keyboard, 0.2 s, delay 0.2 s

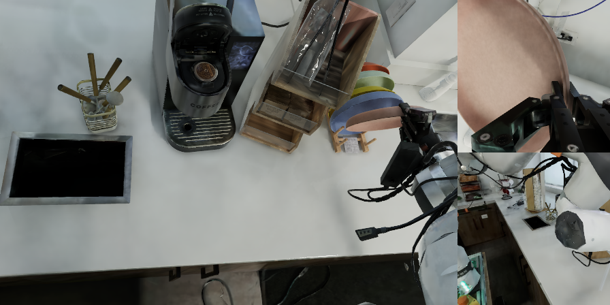R 596 596 421, -2 32 95, -25 -92 30, 11. Camera 864, 23 89 39, 97 -25 0

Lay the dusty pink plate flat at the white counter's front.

> d1 f2 x11
